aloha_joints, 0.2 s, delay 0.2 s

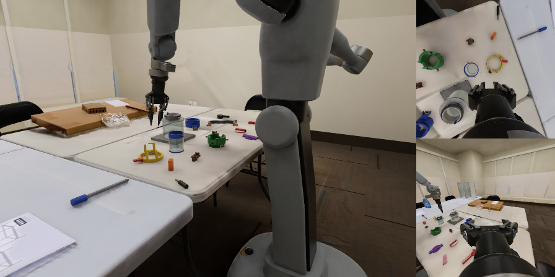R joints -113 44 97 85 43 -12 -79, 300 -585 316, 84 47 -28, 48 -88 -3, 102. L joints 125 77 -51 -99 23 -32 22, 471 177 118, 8 13 -99, 41 90 15, 31. Camera -246 975 371, 49 -82 -29, -86 -51 0
[2.190, 1.349, -0.884, -1.723, 0.399, -0.550, 0.390, 0.30, -1.968, 0.765, 1.701, 1.475, 0.756, -0.208, -1.386, 1.00]

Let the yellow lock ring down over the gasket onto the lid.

[2.208, 1.279, -0.907, -1.753, 0.230, -0.440, 0.550, 0.30, -1.968, 0.765, 1.701, 1.475, 0.756, -0.208, -1.386, 1.00]
